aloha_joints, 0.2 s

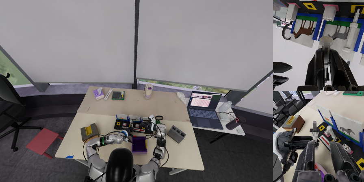R joints -53 -38 -9 0 15 82 75, 342 -97 195, 33 88 -35, 74 -47 -47, 22. L joints -58 44 -57 -24 86 -13 -47, 332 -22 128, 74 -50 -45, 41 87 -28, 10. Camera -56 -62 1019, 67 3 -74, 8 -100 3
[-1.005, 0.761, -1.000, -0.427, 1.496, -0.225, -0.826, 0.12, -0.926, -0.661, -0.162, -0.006, 0.264, 1.431, 1.302, 0.27]

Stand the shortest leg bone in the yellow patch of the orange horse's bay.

[-0.761, 0.912, -0.853, -0.503, 1.411, -0.026, -0.593, 0.00, -0.917, -0.676, -0.168, -0.011, 0.308, 1.428, 1.278, 0.29]
